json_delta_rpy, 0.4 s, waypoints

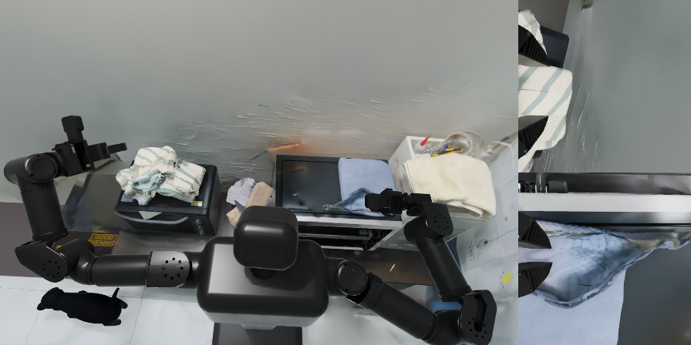R 325 -428 418, 37 17 -91, 93 0 38, 14. L 433 556 569, 70 -13 -70, 9 -96 27, 54. Camera -170 19 1421, 52 1 -85, 4 -100 2

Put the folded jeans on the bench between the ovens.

{"right": {"position": {"x": 21.4, "y": 1.3, "z": 64.1}, "rotation": {"roll": 1.3, "pitch": -2.5, "yaw": 1.7}, "grip": 0.00}, "left": {"position": {"x": 0.0, "y": 0.0, "z": -0.1}, "grip": 0.58}}
